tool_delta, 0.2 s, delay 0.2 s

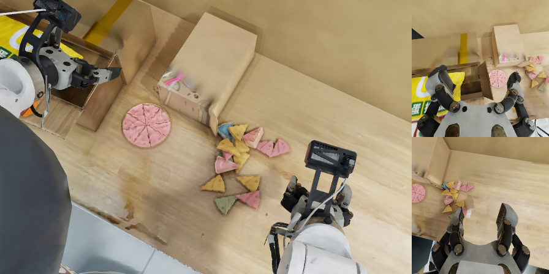R 189 796 226, 19 68 71, 96 3 -28, 77. L -207 750 467, 48 56 68, 82 0 -58, 120. Camera 965, 0 93 37, 100 0 0

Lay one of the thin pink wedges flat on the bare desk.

R472463520507478497477
